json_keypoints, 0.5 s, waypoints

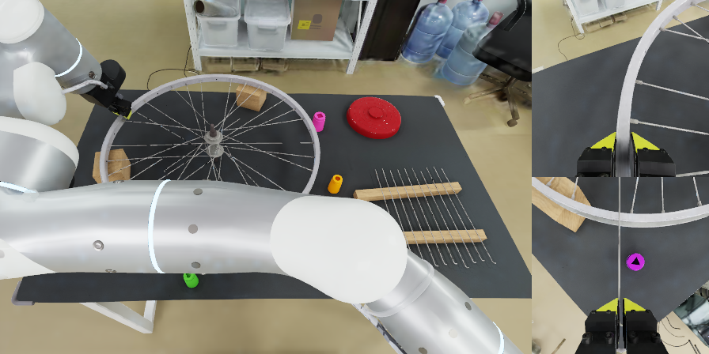R 423 420 136, 6 4 -100, -66 -75 -7, 4. L 797 388 84, 32 -13 -94, -39 -92 0, 14. Camera 150 15 722, 56 -4 -83, -1 -100 4
{"right": {"points": [415.2, 414.5, 255.6, 430.4, 428.5, 136.8, 414.6, 410.6, 135.1]}, "left": {"points": [758.9, 403.7, 196.4, 790.3, 371.9, 83.7, 803.5, 403.4, 83.7]}}

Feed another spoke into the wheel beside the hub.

{"right": {"points": [470.2, 370.8, 237.3, 479.3, 382.6, 117.8, 466.0, 367.7, 117.0]}, "left": {"points": [758.7, 403.7, 196.4, 792.9, 378.4, 83.8, 800.6, 396.9, 83.7]}}
